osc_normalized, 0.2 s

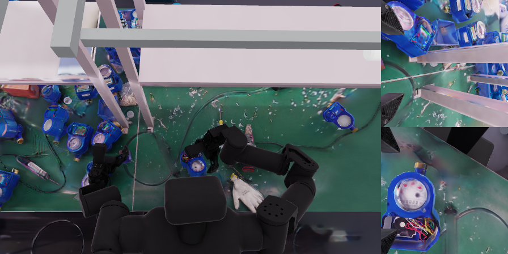R 290 -58 127, -28 20 -94, 87 47 -16, 108. L 352 324 197, 76 -8 -64, -10 -99 0, 90. Camera 25 15 1392, 33 -2 -95, -1 -100 2

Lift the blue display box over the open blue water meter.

[0.036, -0.022, 0.130, -0.067, -0.028, 0.001, -0.99, -0.078, -0.057, -0.153, 0.004, 0.065, 0.116, -0.44]
